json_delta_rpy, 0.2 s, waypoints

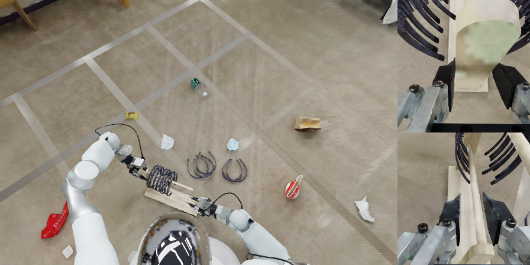R 332 1 192, 37 80 -47, 92 -38 8, 23. L 456 232 164, -33 -56 -76, -93 34 16, 38. Camera 57 -30 1510, 45 0 -89, 3 -100 2

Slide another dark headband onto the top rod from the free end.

{"right": {"position": {"x": 10.4, "y": -30.8, "z": -0.7}, "rotation": {"roll": -7.7, "pitch": -4.7, "yaw": 3.8}}, "left": {"position": {"x": 0.2, "y": -0.1, "z": 0.1}, "rotation": {"roll": 0.1, "pitch": 0.0, "yaw": 0.0}, "grip": 0.00}}
